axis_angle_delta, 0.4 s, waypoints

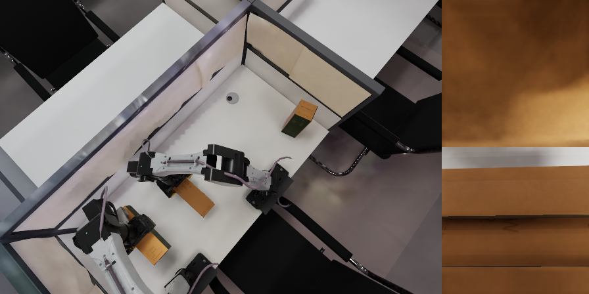R 257 -5 68, -29 -5 -95, -1 -100 5, 66. L 217 201 160, -20 0 -98, -1 -100 1, 66. Camera 75 -30 1009, 17 -19 -97, -74 -67 0

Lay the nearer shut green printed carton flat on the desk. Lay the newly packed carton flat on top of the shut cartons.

right position: -0.2 0.3 -3.4; rotation: 0.16 0.99 0.02 13.6; gripper: 6.3
left position: 0.0 0.0 0.0; rotation: -0.01 -0.76 -0.64 0.2; gripper: 6.3
